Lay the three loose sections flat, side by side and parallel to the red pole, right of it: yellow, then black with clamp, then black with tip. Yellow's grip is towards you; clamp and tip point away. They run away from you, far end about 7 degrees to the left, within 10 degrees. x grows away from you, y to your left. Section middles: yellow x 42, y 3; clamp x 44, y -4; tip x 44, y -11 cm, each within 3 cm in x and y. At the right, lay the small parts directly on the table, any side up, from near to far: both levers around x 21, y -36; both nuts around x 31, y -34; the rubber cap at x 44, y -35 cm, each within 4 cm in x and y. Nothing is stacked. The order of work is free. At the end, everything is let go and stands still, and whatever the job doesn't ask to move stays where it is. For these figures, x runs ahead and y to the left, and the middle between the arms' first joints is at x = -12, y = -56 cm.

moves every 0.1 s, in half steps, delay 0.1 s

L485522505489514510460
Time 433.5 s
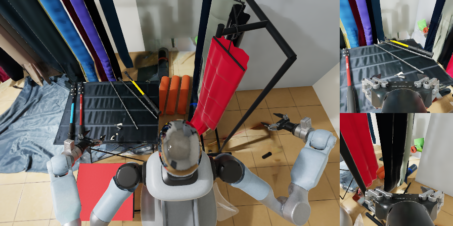C562 R641753376456559567584500555104e629733251 L387756354524559577596499471104e402718215

L471544509479528518460
L458554513470540527460e398408580
L451560510463546533460e395404603
L453562508459550535467
L453556510459550535479
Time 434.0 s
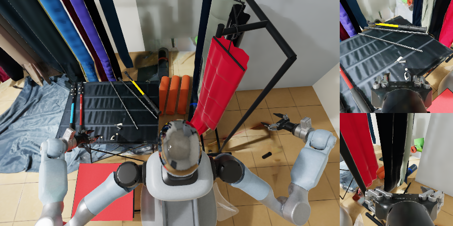C562 R641753376456559567584500555104e629733251 L379769356529584546576509436038e382704235

L454556514461548535493
L454556518463550533500
L458554513468542528500
L462550514475532522500
L477528506486514511500
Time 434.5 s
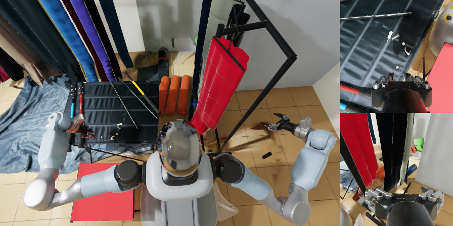C562 R641753376456559567584500555104e629733251 L367783359513599508542502409031e369700262

L495508505
L496498499
hold
hold
L507516505500522500500
L516534512500542500500
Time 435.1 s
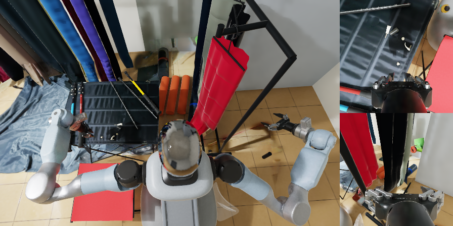C562 R641753376456559567584500555104e629733251 L367785360513599506538500408031e368701267

L520544513498554500500
L518544511498562500500
L513548508500564500500
L513552506500562500500
L512554500498538500500
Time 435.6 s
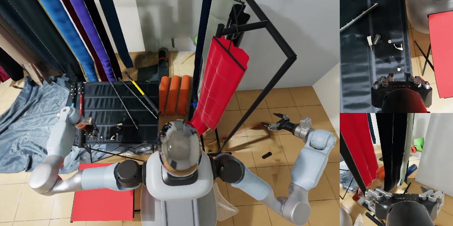C562 R641753376456559567584500555104e629733251 L371795363513599499485501401031e366702276

L510552498498516500500
L505542495498506500500
L503530495
L502516498500500500469
L502506498500500500469
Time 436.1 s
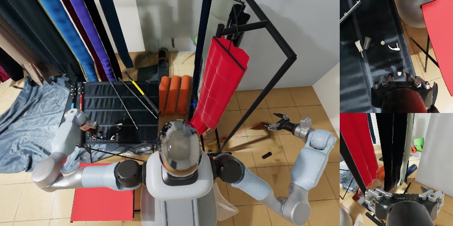C562 R641753376456559567584500555104e629733251 L373805363513599496473500404020e366704280

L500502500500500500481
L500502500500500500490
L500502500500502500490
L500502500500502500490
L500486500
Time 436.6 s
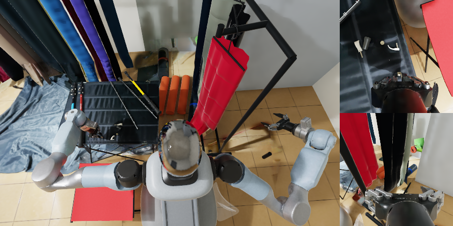C562 R641753376456559567584500555104e629733251 L373805363513599497473500404011e366704279

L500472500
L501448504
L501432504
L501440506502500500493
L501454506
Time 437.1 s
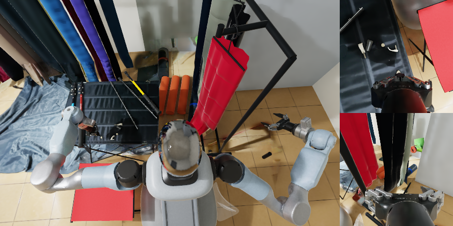C562 R641753376456559567584500555104e629733251 L373796362513599495473499404000e366703278

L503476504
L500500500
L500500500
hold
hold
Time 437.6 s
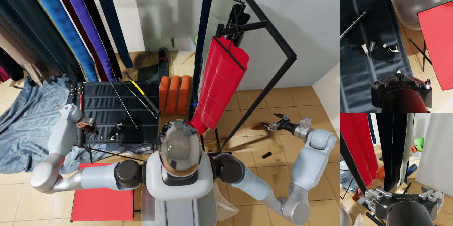C562 R641753376456559567584500555104e629733251 L373792362513599496473500404000e366703277

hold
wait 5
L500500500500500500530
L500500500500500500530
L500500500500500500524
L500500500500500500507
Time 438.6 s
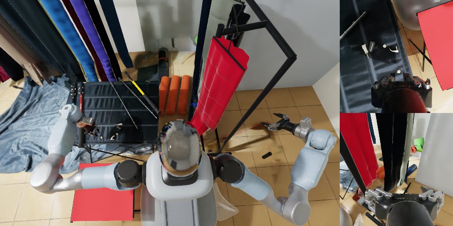C562 R641753376456559567584500555104e629733251 L373792363513599496473500404026e366703277

hold
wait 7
L496514499500476500500
L494528499500450500500
L493538493498440500500
L497538492498440500500
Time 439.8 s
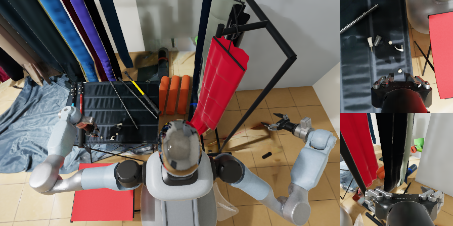C562 R641753376456559567584500555104e629733251 L372795364514599500497501400030e366702276

L503540493500450500500
L505542493500460500500
L505538493498478500500
L503530493
L502518498
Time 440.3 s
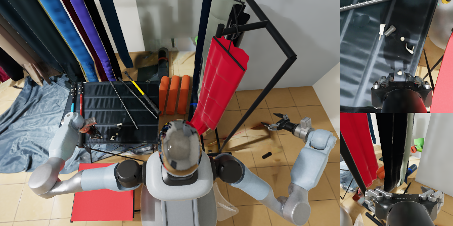C562 R641753376456559567584500555104e629733251 L372803363513599505531501405030e367702273

L502508498
L500504498
L500504498
hold
L500504498
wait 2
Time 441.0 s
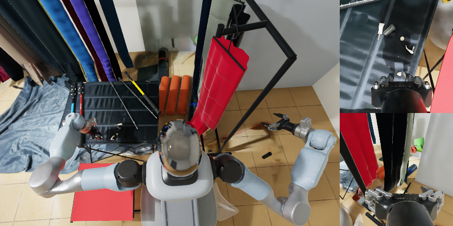C562 R641753376456559567584500555104e629733251 L373805363513599505531500405030e367702274

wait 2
L500502500
L498506498
L498504498500500500470
L500502498500500500470
L500500500500502500481
L500500500500502500490
L500500500500500500490
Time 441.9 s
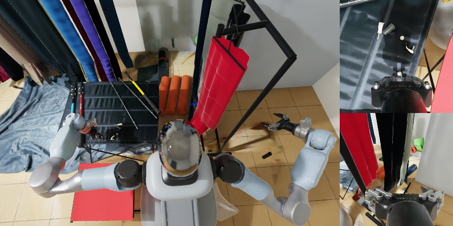C562 R641753376456559567584500555104e629733251 L372806363513599505531500405012e367702274

L500500500500500500490
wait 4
L500488500
L500476500
L498452502
L498432502
L499436506
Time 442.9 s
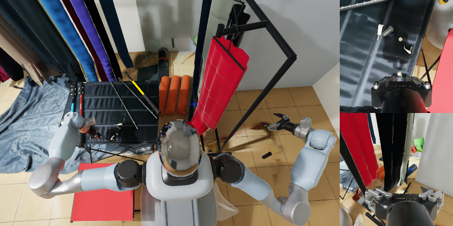C562 R641753376456559567584500555104e629733251 L372798362513599503531499405012e367702273

L499448508
L501472504
L498488502
hold
hold
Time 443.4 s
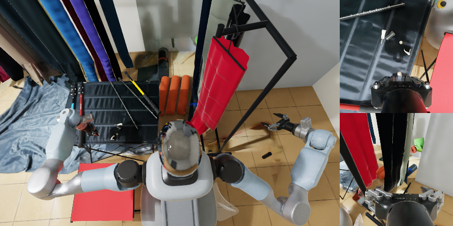C562 R641753376456559567584500555104e629733251 L372792363513599504531500405012e367702272

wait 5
L524500510
L546500519
L581500533500500498490
L602500540500498498490
L619500545502498500490
L623500546502498500490
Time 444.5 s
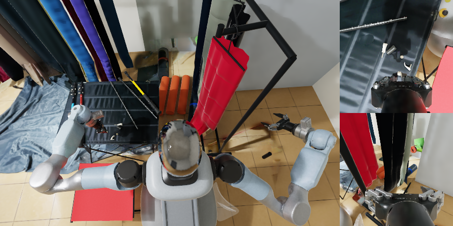C562 R641753376456559567584500555104e629733251 L391792370512599504535500406012e366703280

L628498548500498498490
L628500548501500496490
L576500528502500500490e509418565
L571500525499496504490e535318600
L587498534497490509490e568272639
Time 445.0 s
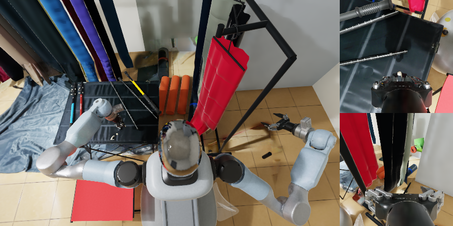C562 R641753376456559567584500555104e629733251 L417792379517598505535499406012e368700296

L601498544498486512490e596272662
L589496550499482516490e618296661
L566516546501484518490e610366636
L557536539502492514490e587444609
L535554516
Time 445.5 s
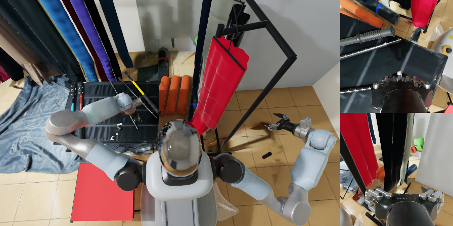C562 R641753376456559567584500555104e629733251 L443794389514599506541500409012e384669325

L513562506
L502550502e528500536
L502534500e536484533
L492516501498500502515
L492506501498500502515
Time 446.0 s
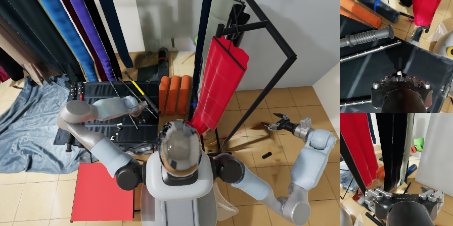C562 R641753376456559567584500555104e629733251 L447806390513599505541500409013e393669337

L498502502500500500512
L500500502
hold
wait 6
L500474500500496500500
L498446500502494500500
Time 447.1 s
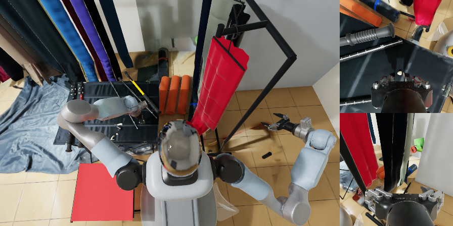C562 R641753376456559567584500555104e629733251 L447805391513599505541499409025e393668337

L496424525508466499511e498454464
L491418546510436498511e511444468
L482440564512430500508
L479462570512428500500
L479482570512428498500e538474522
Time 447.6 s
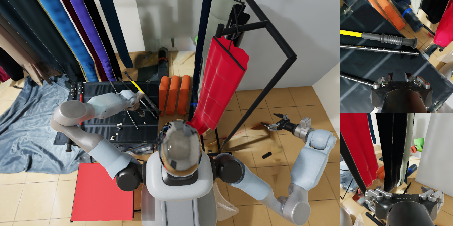C562 R641753376456559567584500555104e629733251 L443788402508598519583504444035e396659332

L480490574512430498500e559468535
L472494574511428502500
L474496573510426500500
L478498573512428500500
L480496574512428500500e440626530
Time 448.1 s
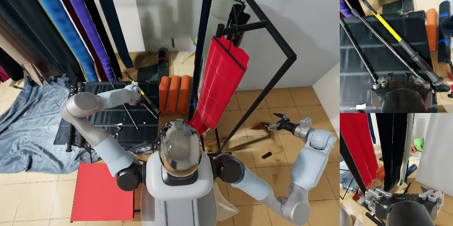C562 R641753376456559567584500555104e629733251 L438787421492595530599505510035e403662341

L481498580512426498500e405700528
L484502586512418490500e443698538
L489502579509432490500e501632542
L493504568507452493500
L494502539504476497500
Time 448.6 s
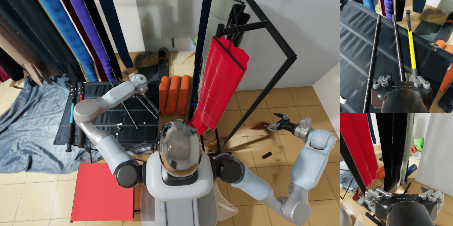C562 R641753376456559567584500555104e629733251 L433786440476593529578501563035e397689349

L498500512502494498500e503516506
Le495512497
hold
hold
hold
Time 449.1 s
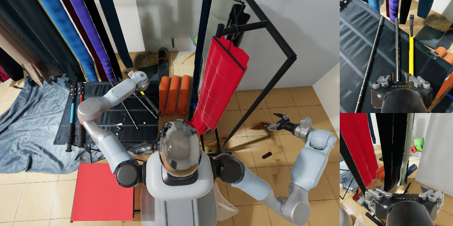C562 R641753376456559567584500555104e629733251 L433786442476593529576499565035e399693351

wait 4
L484508515
L471516531
L450528551
L439536563e515562516
L439548559e517574515
L453560548
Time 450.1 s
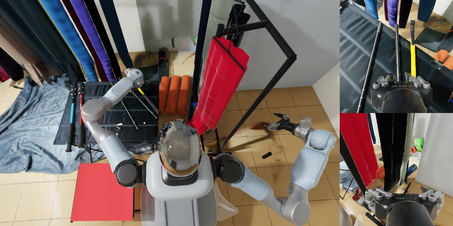C562 R641753376456559567584500555104e629733251 L421793454476593529576500565035e401701353

L471558533
L477552522e520550511
L486540512e515546506
L497534507
L501514506500500500465
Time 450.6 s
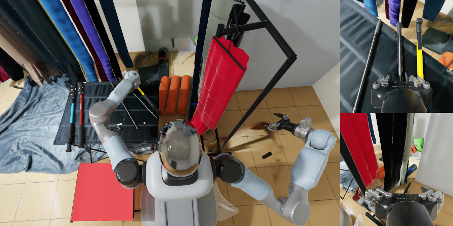C562 R641753376456559567584500555104e629733251 L416805459476593528576500565035e405711355

L501502504500500500465
L503500504500500500476
L503500504500500500486
L502500502500500500486
L502500502500500500486
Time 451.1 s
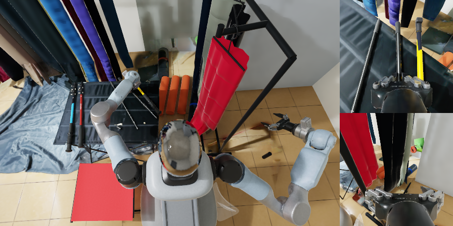C562 R641753376456559567584500555104e629733251 L416805460476593528576500565016e405712356

L502486502
L500470502
L500446502
L500430502e487484492
L501438504e489490494
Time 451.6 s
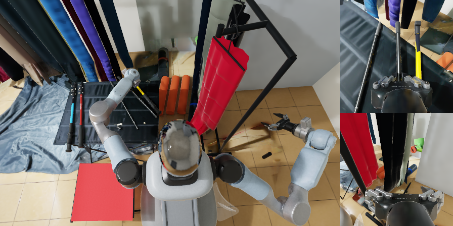C562 R641753376456559567584500555104e629733251 L416797459475593528576501565016e405710356

L505454503
L502476502
L500490502
hold
hold
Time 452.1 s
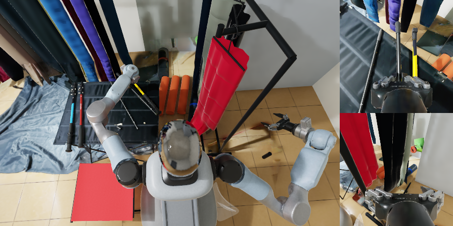C562 R641753376456559567584500555104e629733251 L416791460476593528576500565016e401708353

L474500488500506500490
L449500476500510500490
L410498460500518500490
L397498452500528500490
L381500443500534502490
L378500439500538500490
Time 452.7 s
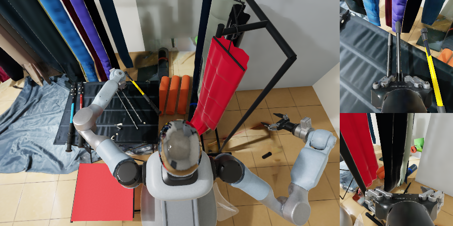C562 R641753376456559567584500555104e629733251 L394791450482593533588500547016e389702341

L378502439500536500490
L366498437499534504490
L372512438499528504490e502402475
L366528437497522507490e494456475
L410546460497508505490
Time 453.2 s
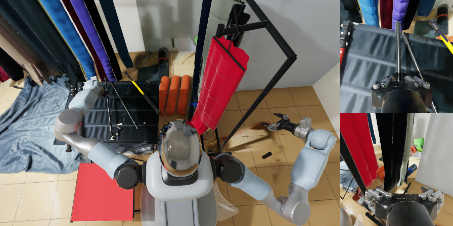C562 R641753376456559567584500555104e629733251 L371794439493593537598499521016e382685330

L463560482
L493552495
L495538497e516500526
L496518501500500500518e515490520
L494504499500502502518
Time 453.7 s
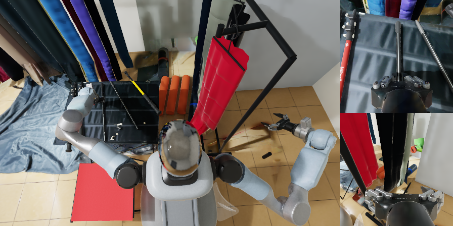C562 R641753376456559567584500555104e629733251 L363805434493593536598499520017e382686332

L494498501500500502514
L498500500500500500505
hold
hold
hold
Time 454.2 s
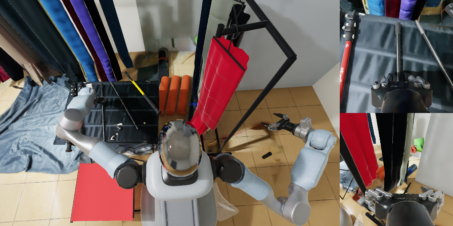C562 R641753376456559567584500555104e629733251 L362805435493593537598499520032e383685332

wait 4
L500474500
L500446500
L528416508502492502510
L557404511502488502510e516430489
L608430518500488498507e532432511
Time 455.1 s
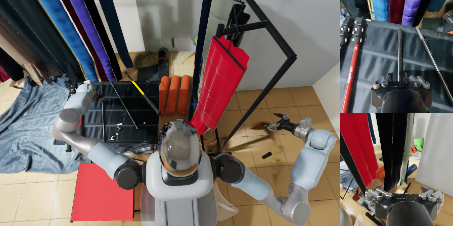C562 R641753376456559567584500555104e629733251 L367791435491593536597500526040e384679331

L628458523500484500500
L645488518500484500500
L647496518498482500500
L649498520498482500500
L645498520500482500500e507562539
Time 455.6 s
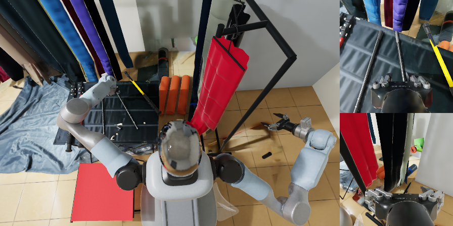C562 R641753376456559567584500555104e629733251 L399785441483592534590501544041e394673339

L647502518500482498500e492600538
L654504521501482492500
L648502522499484494500
L635500520500486498500e555564560
L604500515500490498500
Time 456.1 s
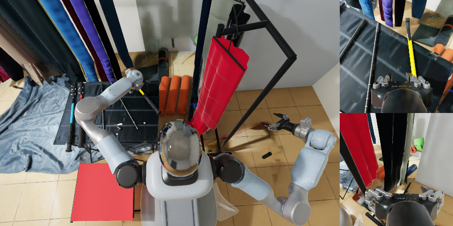C562 R641753376456559567584500555104e629733251 L430784446478593531582501557041e399688350

L579500511499494496500
L536498508e516524513
L512500502e501520504
hold
hold
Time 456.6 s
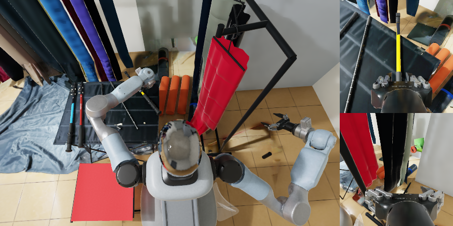C562 R641753376456559567584500555104e629733251 L444785448478593530580500560041e406695357

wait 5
L495520505
L492540512
L486562514e503560506
L487572518e505572505
L492570513
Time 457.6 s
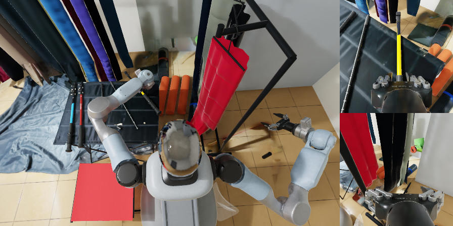C562 R641753376456559567584500555104e629733251 L441793451477593530580500560041e407701357

L492556515
L494536513
L493528509e504532499
L497516505500500502460e502526498
L506508499500500500460
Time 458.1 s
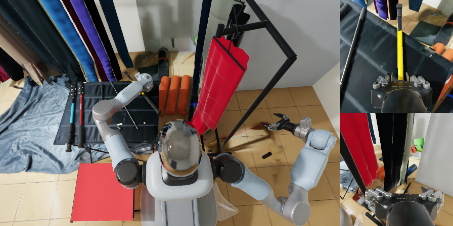C562 R641753376456559567584500555104e629733251 L438805453477593529580500561030e408710358

L506498501500502500470
L504498501500500500483
L504498501500500498483
L506498501502500498483
L502484502
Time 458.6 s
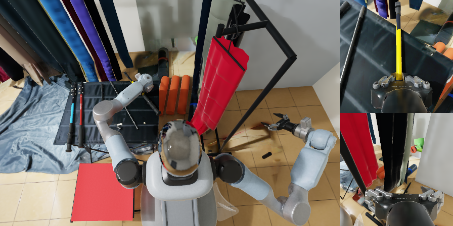C562 R641753376456559567584500555104e629733251 L439804453477593529580500560019e408711358

L502470500
L500446502
L501430504
L501436504
L501452504e493496497
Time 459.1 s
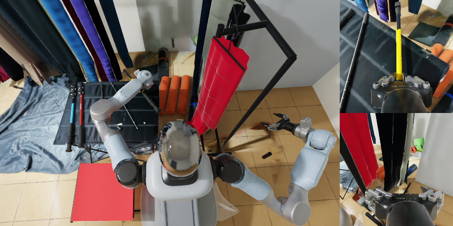C562 R641753376456559567584500555104e629733251 L439793453478593530580500560019e407707357

L500478500e495506497
L502494500
hold
hold
hold
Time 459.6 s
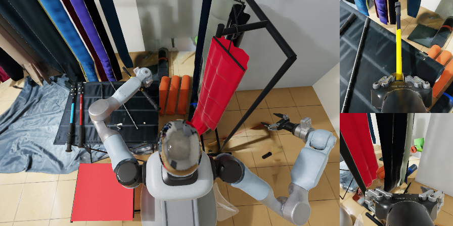C562 R641753376456559567584500555104e629733251 L439790453478593530580500560019e405707356

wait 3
L476500488500504500490
L451500474
L416500457500508502490
L402500447500514502490
L390500437500516500490
L388500434500518500490
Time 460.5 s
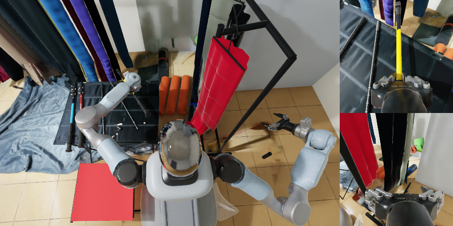C562 R641753376456559567584500555104e629733251 L418790442481593532585500552019e389705341

L383498432500520500490
L386500434500520500490
L384500434500518500490
L386500434500520500490
L381500433500518500490
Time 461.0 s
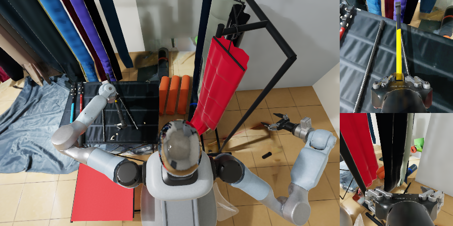C562 R641753376456559567584500555104e629733251 L387790425487593535594500535019e373700317

L381500433500518500490
L366500427498518502490e506356450
L340500413498518502490e507380444
L333514410498514502490e501428443
L346526416498510502490e496470452
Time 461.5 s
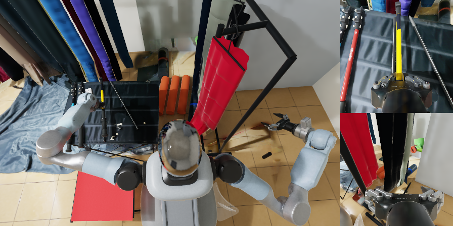C562 R641753376456559567584500555104e629733251 L367791414493593537598499521019e371685305

L404546449
L469556485
L491548495
L493536497e515482540
L496514503500500500520e513476532
